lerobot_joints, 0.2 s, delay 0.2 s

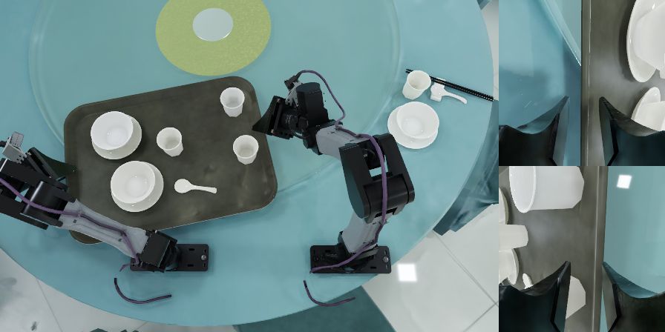R joints 18 101 47 14 -32 36, 349 -3 36, 45 70 -55, 16 -67 -72, 34. L joints 70 132 97 -72 53 52, 229 524 17, 69 -43 -58, 15 -70 70, 32. Camera -124 -4 1003, 35 3 -94, 1 -100 -3
{"right_j1.pos": 17.9, "right_j2.pos": 101.0, "right_j3.pos": 46.8, "right_j4.pos": 13.8, "right_j5.pos": -31.6, "right_j6.pos": 36.2, "right_grip.pos": 39, "left_j1.pos": 70.4, "left_j2.pos": 132.3, "left_j3.pos": 97.4, "left_j4.pos": -72.1, "left_j5.pos": 52.7, "left_j6.pos": 51.5, "left_grip.pos": 37}

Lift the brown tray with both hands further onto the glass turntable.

{"right_j1.pos": 18.0, "right_j2.pos": 101.1, "right_j3.pos": 46.2, "right_j4.pos": 14.2, "right_j5.pos": -30.3, "right_j6.pos": 36.3, "right_grip.pos": 38, "left_j1.pos": 70.5, "left_j2.pos": 130.7, "left_j3.pos": 97.0, "left_j4.pos": -71.9, "left_j5.pos": 54.0, "left_j6.pos": 50.8, "left_grip.pos": 38}
